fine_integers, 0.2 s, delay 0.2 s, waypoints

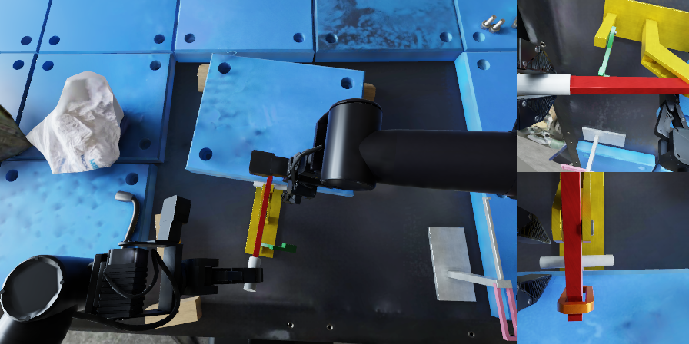R 291 -29 66, 1 18 -98, 99 -14 -1, 36. L 85 47 203, -6 -68 -73, 13 -73 67, 24. Camera 161 19 764, 24 4 -97, 4 -100 -4
29130,-2894,6563,-22672,-19746,-1968,3627,8514,4673,20303,23952,1320,-1300,2401

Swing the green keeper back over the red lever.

25330,-7035,9856,-21841,-19076,-3607,3644,8114,4686,18447,23828,913,-24,0
